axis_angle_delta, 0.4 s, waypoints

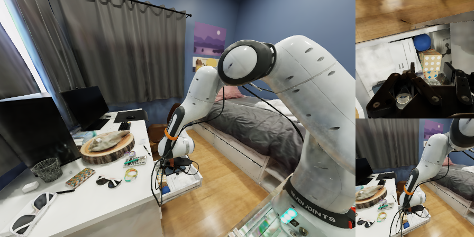R 466 326 -67, 2 20 -98, 26 95 20, 60. Camera 1 476 523, 83 -40 -39, -44 -90 -1

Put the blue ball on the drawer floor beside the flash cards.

position: -1.9 2.8 -9.5; rotation: 0.08 -0.19 0.98 15.9; gripper: 6.0
